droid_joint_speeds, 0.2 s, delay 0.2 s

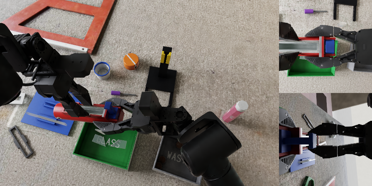R joints -18 -21 39 -119 -17 42 51, 327 163 136, -8 93 -36, 99 5 -9, 52. L joints -69 73 -61 -138 23 68 -76, 328 205 169, -6 -30 -95, -99 -6 8, 25. Camera 157 -5 761, 40 10 -91, 25 -97 0

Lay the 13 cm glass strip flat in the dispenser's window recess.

[0.00, 0.01, 0.00, 0.01, 0.00, 0.00, 0.01, 0.65, 0.03, 0.02, 0.03, -0.04, 0.01, 0.00, 0.05, 0.63]
